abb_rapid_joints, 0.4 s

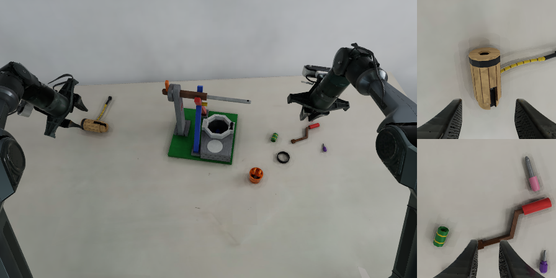R joints 0 132 -110 7 68 3, 491 -285 87, 13 12 -98, -10 -99 -14, 20. L joints 21 137 -114 -21 63 -46, 520 373 89, 28 -23 -93, 88 -32 34, 48. Camera -2 27 714, 56 -3 -83, -5 -100 0
T_ROB_R: MoveAbsJ [-0.4,132.0,-110.4,7.2,67.5,2.6], vmax, fine, tool0;
T_ROB_R: g_MoveTo 20.4;
T_ROB_L: MoveAbsJ [21.2,137.2,-114.4,-21.2,62.9,-45.8], vmax, fine, tool0;
T_ROB_L: g_MoveTo 47.6;

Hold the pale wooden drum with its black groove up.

T_ROB_R: MoveAbsJ [-1.0,135.1,-111.0,2.7,67.2,9.3], vmax, fine, tool0;
T_ROB_R: g_MoveTo 20.7;
T_ROB_L: MoveAbsJ [24.2,140.9,-118.7,-27.4,65.6,-43.8], vmax, fine, tool0;
T_ROB_L: g_MoveTo 48.4;
